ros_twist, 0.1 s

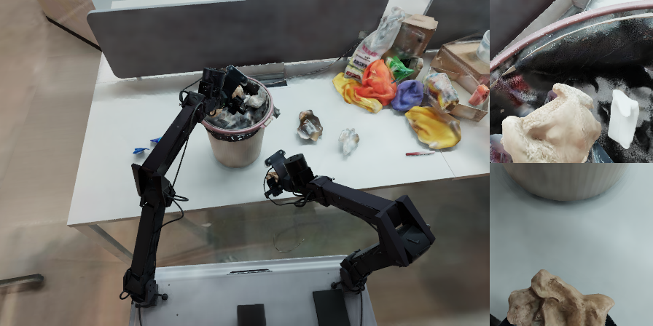R 329 -113 80, 57 36 -74, 53 -85 0, 45. L 574 21 236, 72 -36 -60, -60 -76 -26, 44. Camera -158 13 957, 54 -2 -84, -7 -100 -1

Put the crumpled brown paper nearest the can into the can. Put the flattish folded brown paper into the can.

right_twist: {linear: {x: 0.000, y: 0.000, z: 0.000}, angular: {x: 0.00, y: 0.00, z: 0.00}}
right_gripper: {position: 0.000}
left_twist: {linear: {x: 0.000, y: 0.001, z: -0.019}, angular: {x: 0.03, y: 0.03, z: 0.00}}
left_gripper: {position: 0.062}
